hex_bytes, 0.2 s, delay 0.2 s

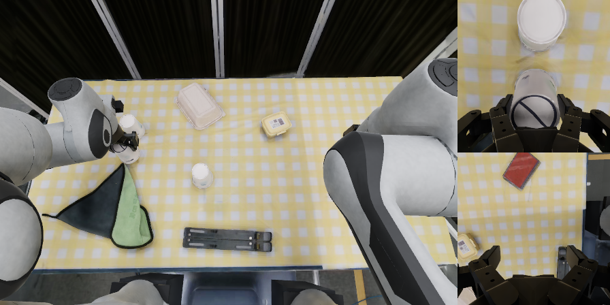R 255 565 177, 1 100 -1, -5 -1 -100, 85. L -344 795 331, 0 100 0, 100 0 8, 57. Camera 879, 0 93 37, 100 0 0

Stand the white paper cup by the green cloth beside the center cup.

80080080080080080000386D81F86580080080053D
